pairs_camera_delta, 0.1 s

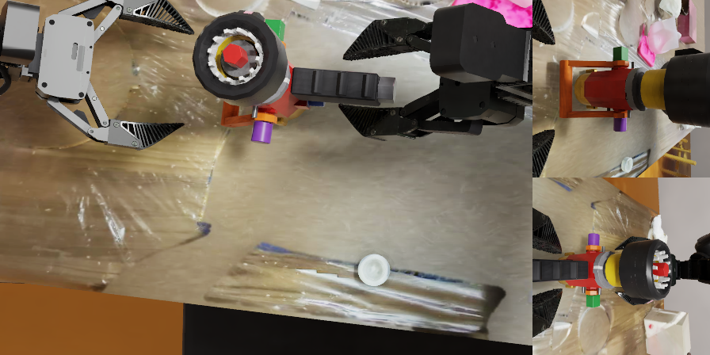R 77 -87 826, -71 -3 71, 10 -99 6, 42. L -65 -98 922, 95 12 30, -10 99 -6, 93. Camera 901, -25 -8 -96

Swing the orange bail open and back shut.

R: position x=+0 y=+1 z=+3 rotation rx=-0.1 ry=-0.2 rz=+0.3 grip=+1 | L: position x=+0 y=+0 z=+0 rotation rx=+0.0 ry=+0.0 rz=+0.1 grip=-1
